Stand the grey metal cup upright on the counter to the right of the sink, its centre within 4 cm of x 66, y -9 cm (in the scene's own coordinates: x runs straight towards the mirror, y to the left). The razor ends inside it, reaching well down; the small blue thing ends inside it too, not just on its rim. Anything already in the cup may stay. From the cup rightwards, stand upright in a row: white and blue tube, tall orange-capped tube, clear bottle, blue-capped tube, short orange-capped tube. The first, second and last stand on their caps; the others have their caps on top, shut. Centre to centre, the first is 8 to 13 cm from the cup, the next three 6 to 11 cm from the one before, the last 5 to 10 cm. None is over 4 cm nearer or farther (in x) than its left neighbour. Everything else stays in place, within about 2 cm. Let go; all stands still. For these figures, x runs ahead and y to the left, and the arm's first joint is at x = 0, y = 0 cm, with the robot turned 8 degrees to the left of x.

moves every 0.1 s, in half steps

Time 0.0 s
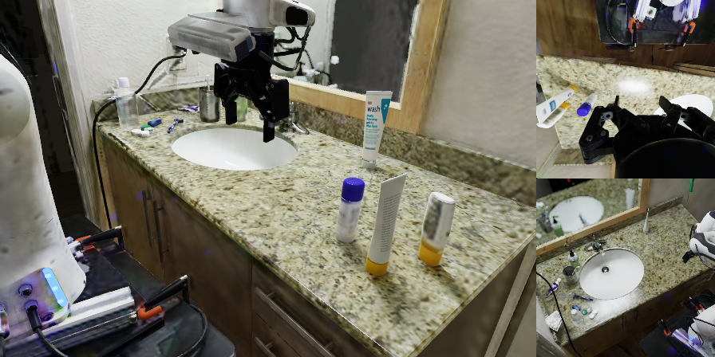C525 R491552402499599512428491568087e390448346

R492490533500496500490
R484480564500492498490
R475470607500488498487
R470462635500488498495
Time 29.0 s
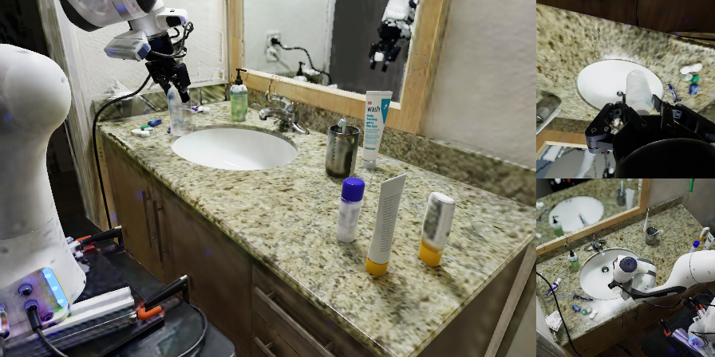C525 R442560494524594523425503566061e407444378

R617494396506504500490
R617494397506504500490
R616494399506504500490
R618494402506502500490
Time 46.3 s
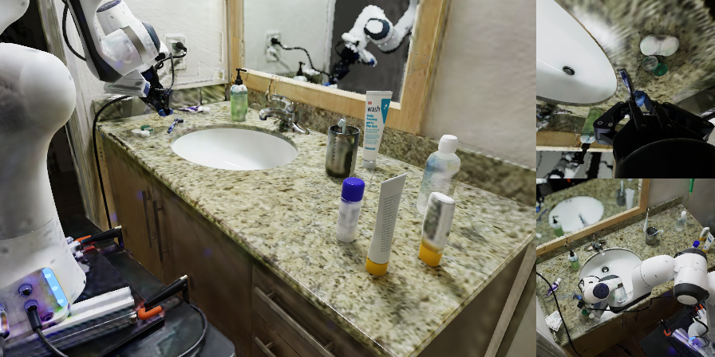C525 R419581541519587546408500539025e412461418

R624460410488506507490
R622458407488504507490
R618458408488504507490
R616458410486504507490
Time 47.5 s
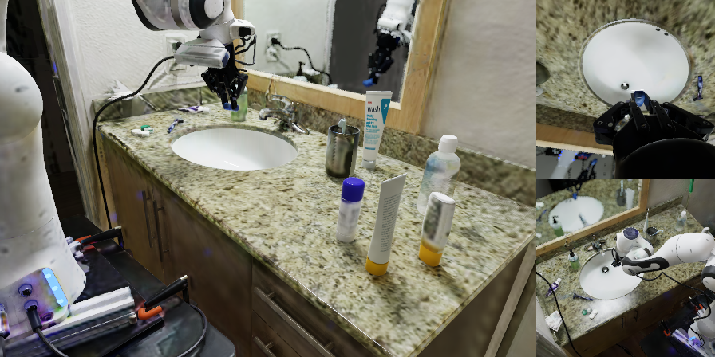C525 R476564500512596524412500547025e421449393

R634454435488508505490
R637454438490508508490
R639458438490508508490
R641462439490508508490
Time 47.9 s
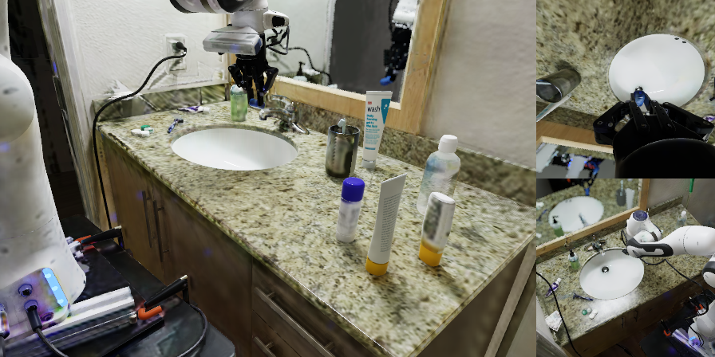C525 R494558487509598516413500550025e423449390

R645466442490508506490
R648474445490508506490
R652480446488508507490
R654490446488508507490
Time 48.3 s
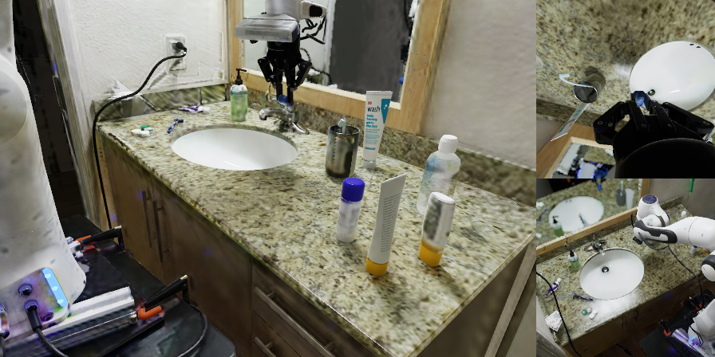C525 R512553474506599510415500553025e429450389

R656496447488508507490
R649506451488508505490
R644514454489508503490
R627522462489508501490
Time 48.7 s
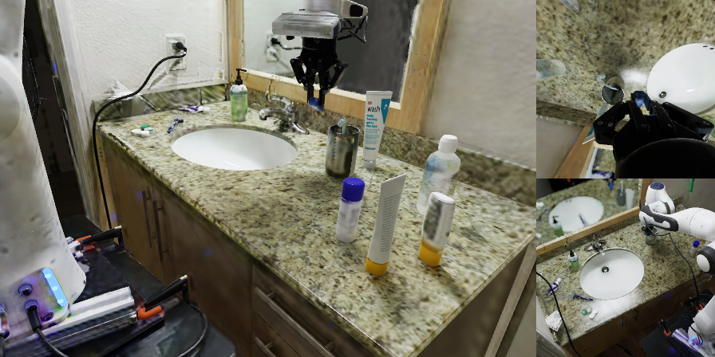C525 R529553464501600505417498556025e438454391

R616528467489506501490
R597530477490506499490
R585530482490504498490
R566522492491504496490
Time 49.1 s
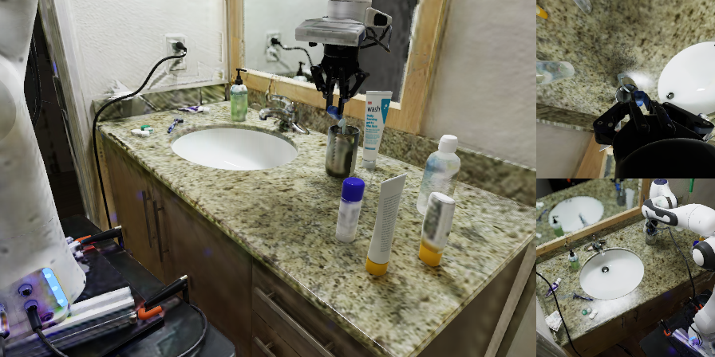C525 R538556459498600503418497557025e444458394

R552514497493502494490
R543506501493502494490
R539502500493502494490
R537502499493502494490
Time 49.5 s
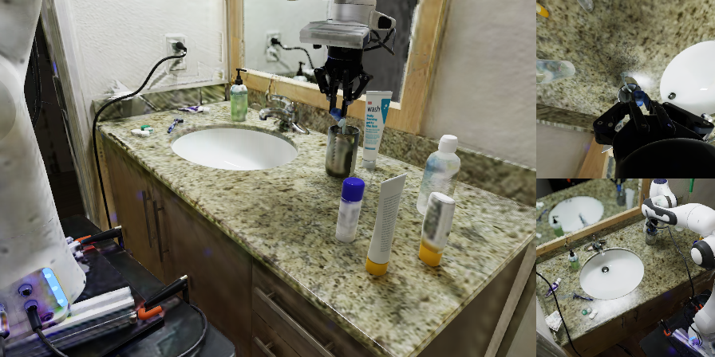C525 R540557459498600502418497557025e446460394

R537504499494502492490
R535506499494502492490
R535506499494502492490
R535506499494502492490
R535506499494502492490
R535506499494502492490
R535506501496502493490
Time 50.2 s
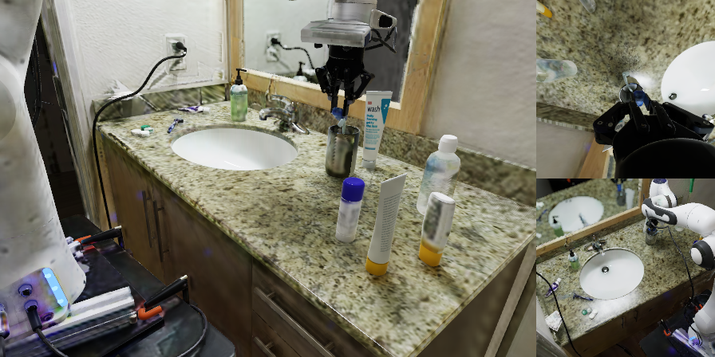C525 R540557459499600501418498557025e446460394

R531506502495504495490
R522506503497504495490
R516504504
R512502503
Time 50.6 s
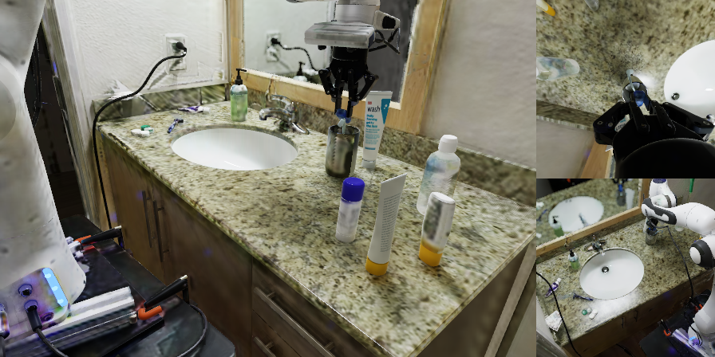C525 R543557459500600500418500557025e448461395

R512500503
R512500503
R512502503
R512502503
R512502503
R512502503
R512502503
R512502503
R509502504
R507502504
R503502503
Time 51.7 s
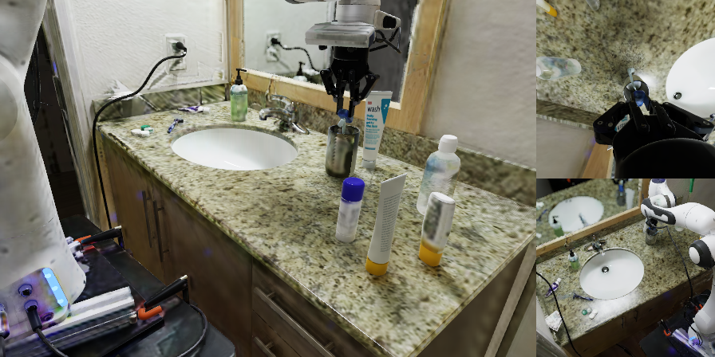C525 R544558459501600499418501558025e448462396

hold
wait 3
R502504500500488500490
R502510500500478500490
R501512502502478500490
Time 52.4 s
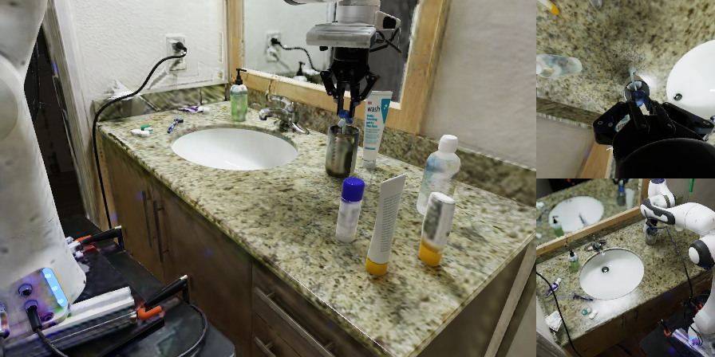C525 R544558459501600498416502555025e448462396

R503516503502472500490
R501518502502466500490
R501514502502472500490
R499516504502480500490
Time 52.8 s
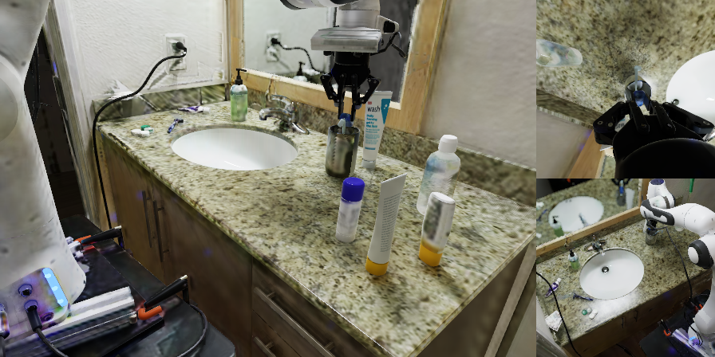C525 R545560459501600498411502545025e449463397

R498518501502486500490
R498514501504490501490
R496516501504492501490
R496518499504492501490
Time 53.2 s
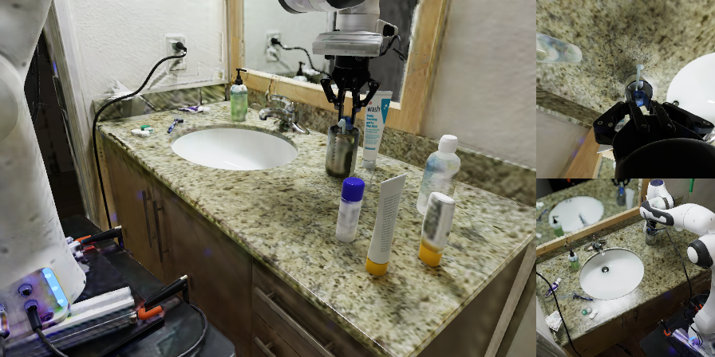C525 R545562460502600498410502543025e450463397

R494518499504494501490
R492520498501494502490
R492522498501494502490
R492520498504494501490
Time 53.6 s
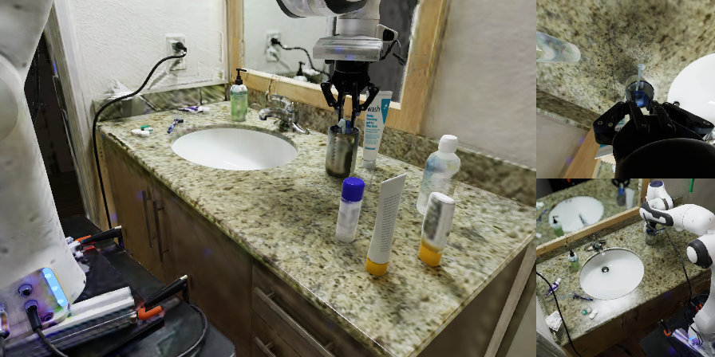C525 R545564460501600498409502542025e450464398

R492520498504494501490
R492520498504494501490
R491518496504494501490
R491520496502494500490
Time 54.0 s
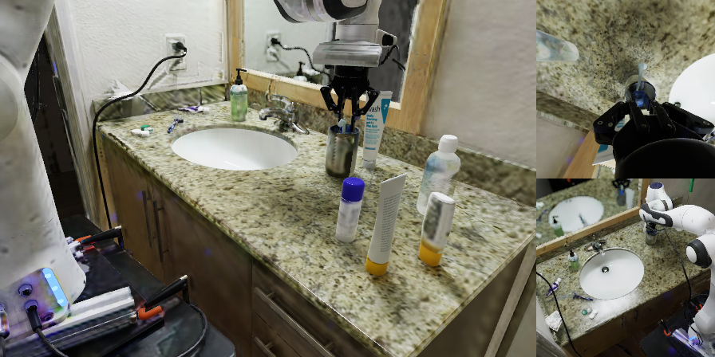C525 R546567460501600498409502542025e451465398

R491520496502494500490
R493518496
R493520496
R492520498
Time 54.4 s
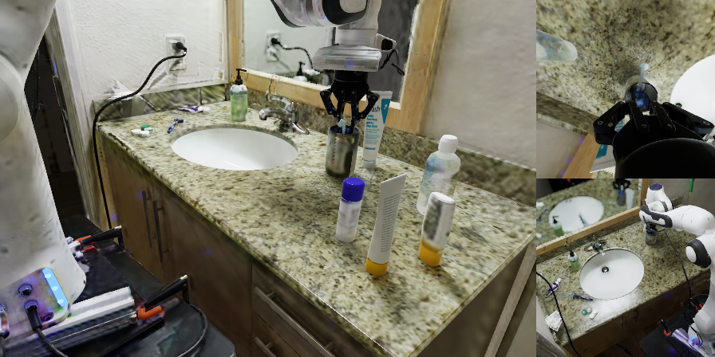C525 R546569460501600498409502542025e451465398

R491520496
R491520496
R491520496
R491518496
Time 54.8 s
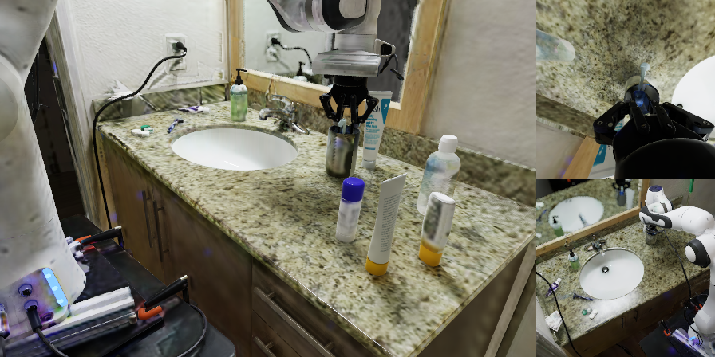C525 R546571460502600498409502542025e452466399

R491514496
R491512496
R491512496
R491512496
R491512496
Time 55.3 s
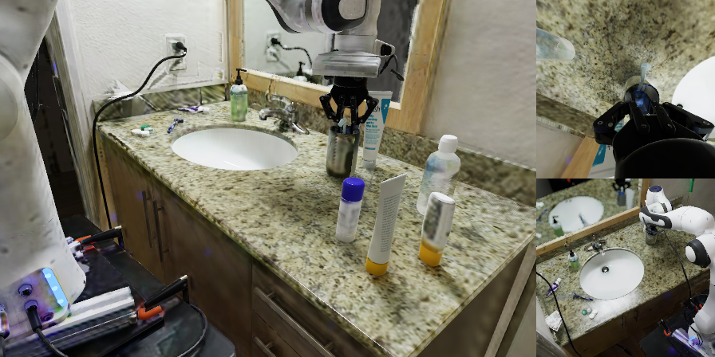C525 R546572460502600498409502541025e452466399

R491510496
R491510496
R491510494
R491510494
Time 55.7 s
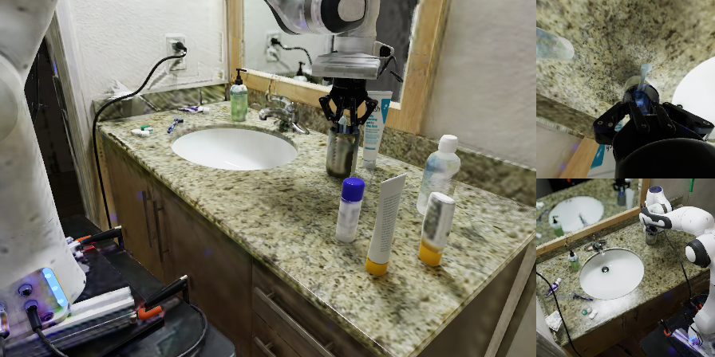C525 R545573460502600499409502540025e452466399

R493504494
R495500497
R495500495
R495500495
R495498495
R495498495
R495498495
R495498495
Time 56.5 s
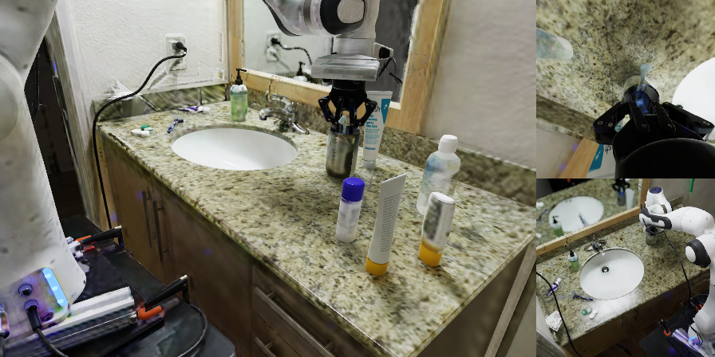C525 R545573460502600499408502540025e452466399

R495498495501500502514
R495498495501500502506
R495498495501500502506
R497498497
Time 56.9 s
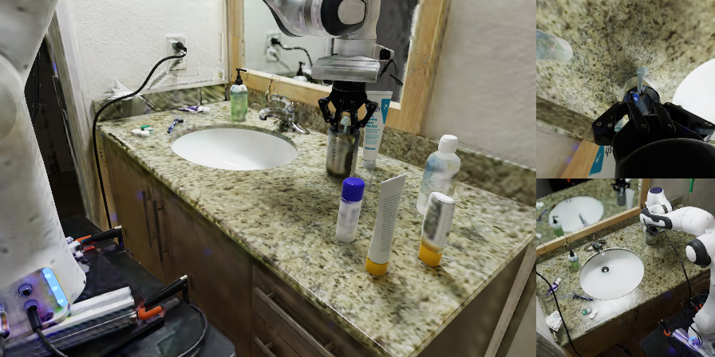C525 R545574459501600499408502540030e452466398

R496494501
R497492503
R497492503
R497492503
R497492503
R497492503
R498492501
R498462501
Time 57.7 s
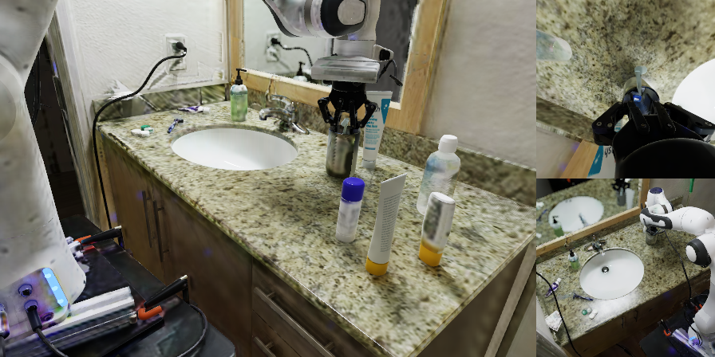C525 R545574459501600499408501540030e452466398

R500432502
R485414509
R471406517500498502500
R438422540499494504500
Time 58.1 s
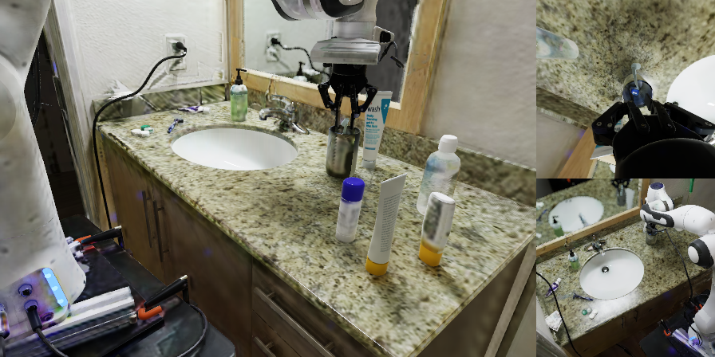C525 R544564461503600500408502539030e449463397

R411440560499492504500
R385464578499492504500
R367482586497492503500
R357498585497494503500
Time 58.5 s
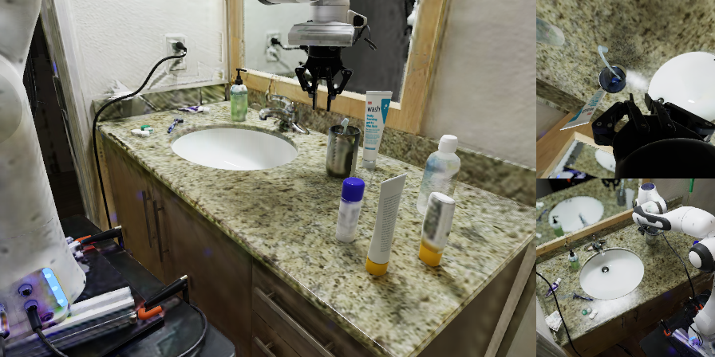C525 R529558474502600501405501532030e443459398

R357506584495494503500
R363512579496496501500
R369518578496496499500
R375522578499494498500
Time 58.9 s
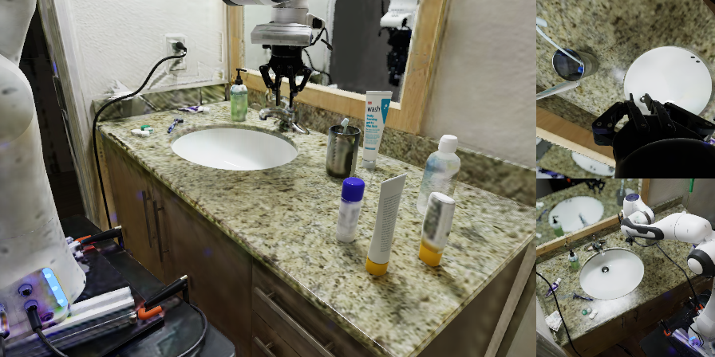C525 R507560489499600500404499527030e437458401

R379526579499494496500
R381528579499494496500
R382528582497494495500
R384532584497494495500
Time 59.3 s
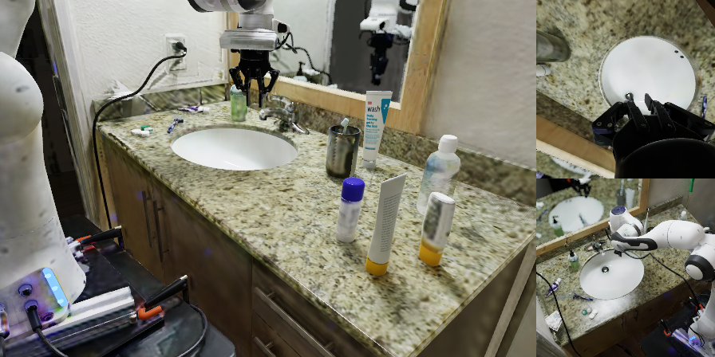C525 R490564500499600501402499521030e433458404

R387536589499494498500
R388542593499494498505
R391544596499494498505
R394544601499494498500
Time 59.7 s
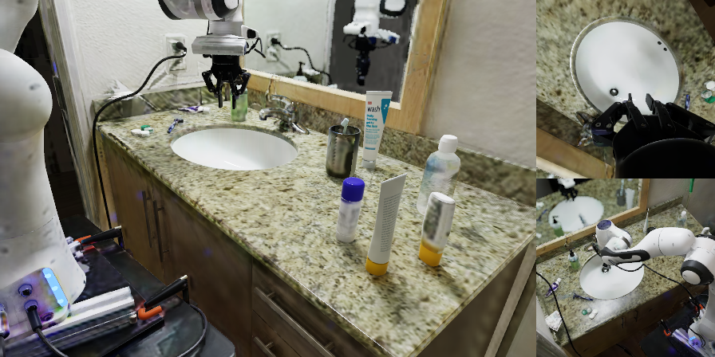C525 R468569514500600500401500514036e430460411

R394542607499494498500
R394542609499494498500
R393542611499496496500
R393540611499496498500
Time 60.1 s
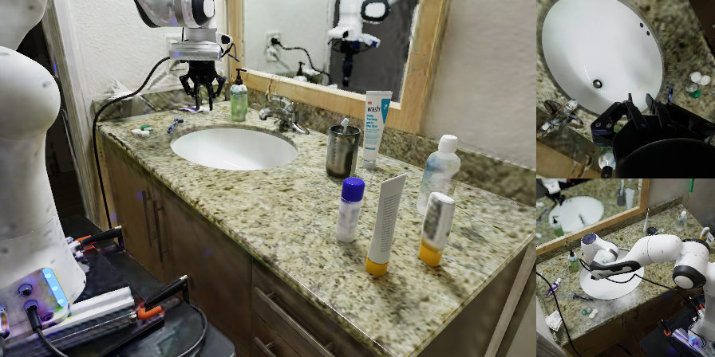C525 R449574528500600501400500508036e427466419

R393538611499496498500
R399534604497496497500
R408530596495496497500
R423524584495498497500
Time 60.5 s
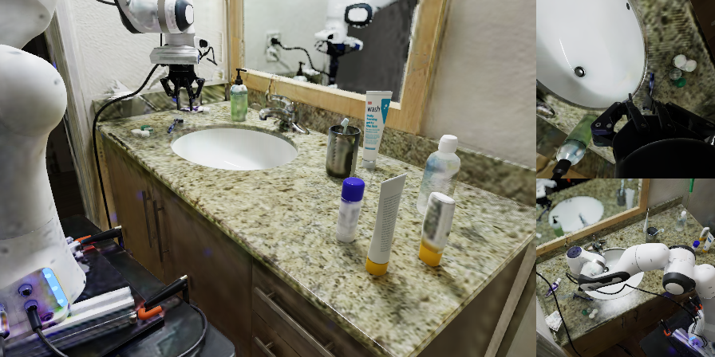C525 R432579542500600502400500503036e423473429

R434520574495498497500
R452514560495500497500
R463512550495502497500
R481510534495504497500
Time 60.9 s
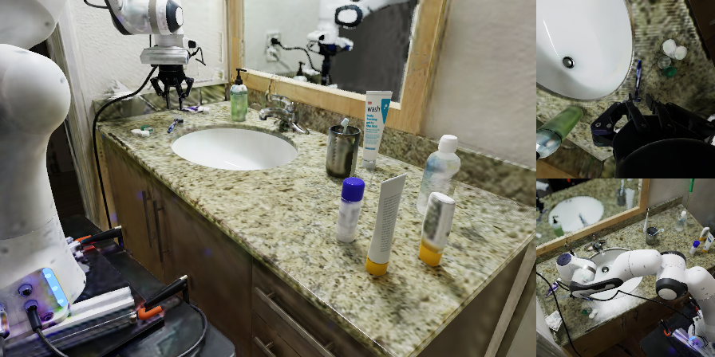C525 R423580549499600502400499500036e420480434

R495508521495504497500
R501506511495504497500
R505506505495504497500
R503504503495504497500
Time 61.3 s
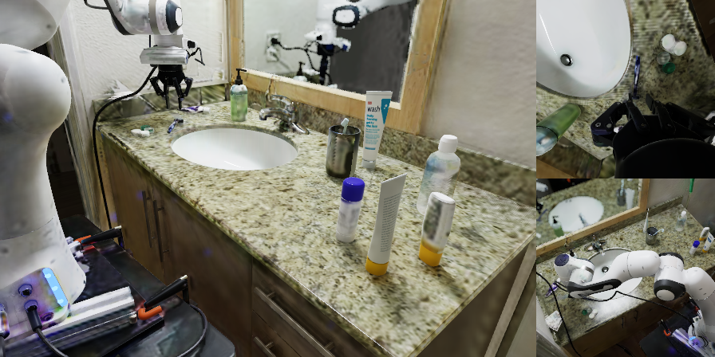C525 R422580551499600502400499500036e420482436

R503506503495504497500
R501506502495504497500
R502506500495504497500
R502506500495504497500
R502506500495504497500
R502506500495504497500
R502506500495504497500
R501506502495504497500
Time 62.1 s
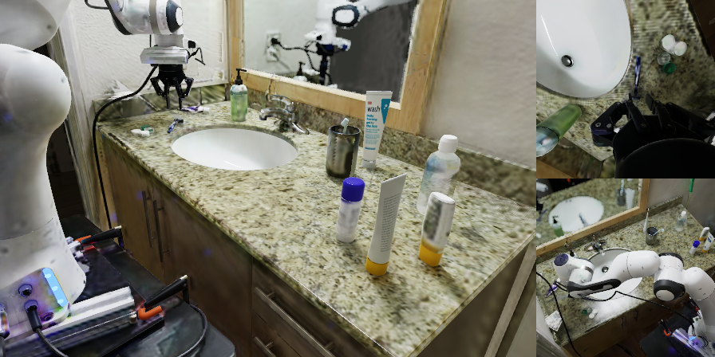C525 R423580551500600501400500501036e420483436

R499506504
R499504504
hold
hold
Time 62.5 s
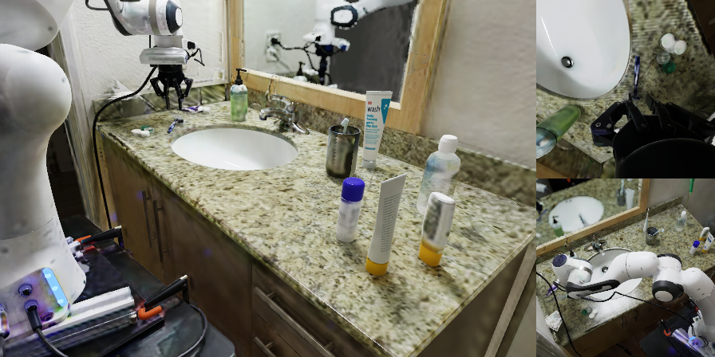C525 R422581552500600500400500502036e419484437

hold
hold
hold
hold
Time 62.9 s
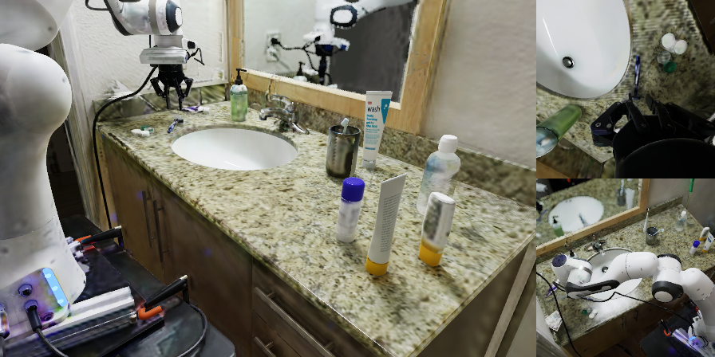C525 R423581552501600500400501502036e419485438

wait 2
R502524499
R502548499500504500500
R502562500
R501566504
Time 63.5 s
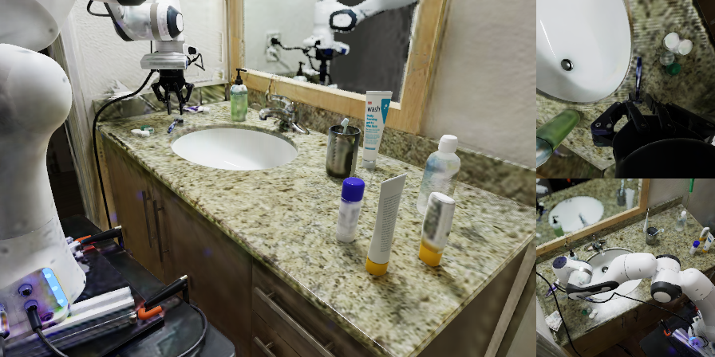C525 R423586551501600498400501503036e419487439

R499554506
R498540508
R498526508
R500516508
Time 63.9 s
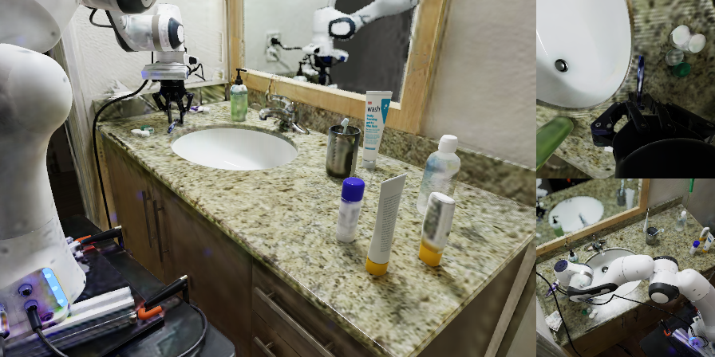C525 R423593551501600497400501504036e419489440

R500510506506500500464
R500506506506500500464
R500504506504500499467
R499504504504500499478
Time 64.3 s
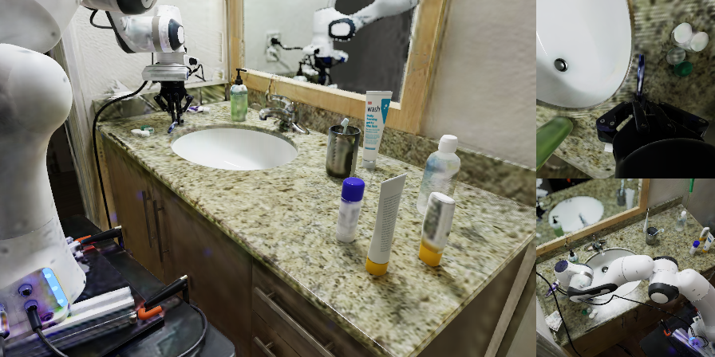C525 R423593551501600498400501504012e419490440

R499504504504500499488
R499504504504500501488
R499504504504500501488
R499504504
R499504504
R499504504
R499504504
